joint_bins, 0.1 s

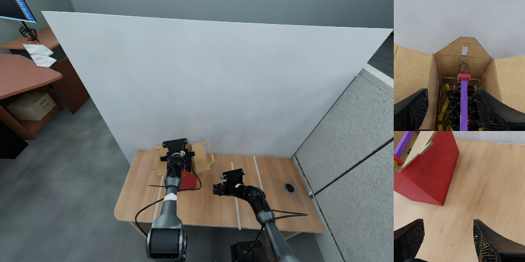R joints 9 60 -38 34 42 -29, 240 -29 171, 48 48 -74, 43 -86 -28, 55. L joints 1 74 -60 6 35 -15, 369 194 231, 71 10 -70, 23 -97 10, 56. Camera -120 79 924, 69 3 -72, 8 -100 3

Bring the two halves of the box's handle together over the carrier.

121 134 122 138 135 125 144 147 123 131 96 130 157 144
